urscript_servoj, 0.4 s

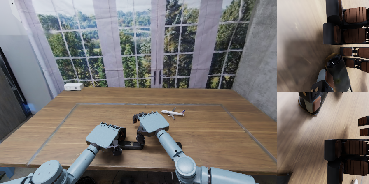R joints 145 -94 4 62 -47 -46 -75, 536 -10 32, 6 15 -99, -100 1 -6, 106, tips -68 -54 118, -106 -174 113, -84 -190 108, -14 -82 62, 5 -92 53. L joints -138 -72 -14 103 37 -55 99, 484 97 8, 8 -12 -99, 100 -1 8, 39, tips -73 78 104, -80 134 114, -52 134 110, -12 82 61, 8 92 53. Torso joints 82. Base. Camera 50 0 526, 88 1 -47, 1 -100 0
servoj([2.5312, -1.6375, 0.0682, 1.0808, -0.8221, -0.7987, -1.3113]) # right
rq_move(69) # right
set_thumb([-0.068, -0.054, 0.118]) # right
set_index([-0.106, -0.174, 0.113]) # right
set_middle([-0.084, -0.190, 0.108]) # right
set_ring([-0.014, -0.082, 0.062]) # right
set_little([0.005, -0.092, 0.053]) # right
servoj([-2.4015, -1.2543, -0.2526, 1.8005, 0.6530, -0.9593, 1.7280]) # left
rq_move(188) # left
set_thumb([-0.073, 0.078, 0.104]) # left
set_index([-0.080, 0.134, 0.114]) # left
set_middle([-0.052, 0.134, 0.110]) # left
set_ring([-0.012, 0.082, 0.061]) # left
set_little([0.008, 0.092, 0.053]) # left
set_torso([0.082])
set_base([0.000, 0.000, 0.0000])

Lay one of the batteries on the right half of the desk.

servoj([2.5325, -1.6719, 0.0910, 1.0618, -0.8017, -0.7949, -1.3609]) # right
rq_move(63) # right
set_thumb([-0.067, -0.054, 0.118]) # right
servoj([-2.4015, -1.2540, -0.2531, 1.8005, 0.6536, -0.9675, 1.7288]) # left
rq_move(248) # left
set_thumb([-0.073, 0.078, 0.105]) # left
set_index([-0.080, 0.133, 0.114]) # left
set_base([0.000, 0.000, -0.0021])
